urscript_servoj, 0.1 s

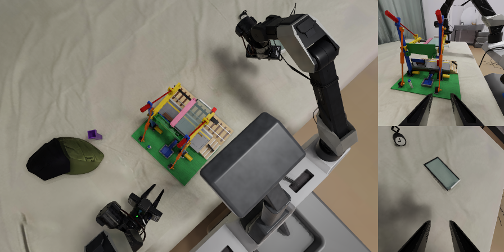R joints -7 119 -85 41 -18 48, 362 -427 110, -11 -34 -94, -78 -55 29, 28. L joints 1 105 -19 -36 -55 65, 260 200 133, 22 -82 -53, -96 -26 0, 29. Camera 207 104 1060, 15 -14 -98, -67 -74 0
servoj([-0.1213, 2.0783, -1.4785, 0.7092, -0.3153, 0.8377]) # right
rq_move(179) # right
servoj([0.0247, 1.8308, -0.3298, -0.6215, -0.9640, 1.1297]) # left
rq_move(178) # left

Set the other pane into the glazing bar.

servoj([-0.1682, 2.1154, -1.4931, 0.6847, -0.3388, 0.9616]) # right
rq_move(181) # right
